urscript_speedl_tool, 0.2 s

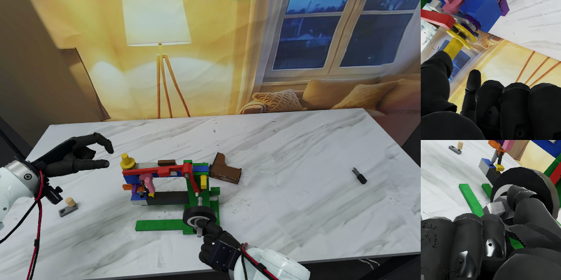R -36 543 253, -51 -10 86, 23 -97 3, 22, tips 17 -129 201, 26 -146 198, -1 -111 118, 8 -116 107, 22 -114 97. L -260 419 373, 97 23 6, -8 8 99, 30, tips -15 137 198, -5 164 191, -10 125 107, -2 127 93, 8 125 80. Camera 704, -1 70 72, 100 2 0

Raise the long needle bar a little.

speedl(in_tool([0.000, 0.000, 0.000, 0.00, 0.00, 0.00]), a=5) # right
rq_move(255) # right
set_thumb([0.000, 0.000, 0.000]) # right
set_index([0.000, 0.000, 0.000]) # right
set_middle([0.000, 0.000, 0.000]) # right
set_ring([0.000, 0.000, 0.000]) # right
set_little([0.000, 0.000, 0.000]) # right
speedl(in_tool([0.005, 0.002, 0.082, 0.04, 0.00, -0.02]), a=5) # left
rq_move(166) # left
set_thumb([0.000, 0.000, 0.000]) # left
set_index([0.000, 0.000, 0.000]) # left
set_middle([0.000, 0.000, 0.000]) # left
set_ring([0.000, 0.000, 0.000]) # left
set_little([0.000, 0.000, 0.000]) # left
